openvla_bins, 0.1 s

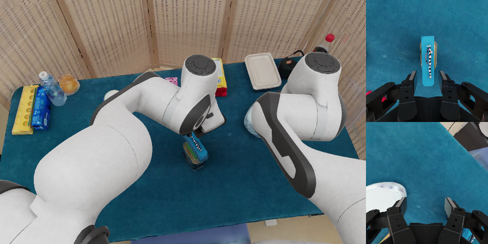R 281 31 866, 0 46 89, -67 66 -34, 62. L 39 25 921, 0 46 89, -87 44 -23, 36. Camera 1072, -1 -46 -89

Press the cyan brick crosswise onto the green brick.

128 128 128 128 128 128 185 122 124 121 128 128 128 109
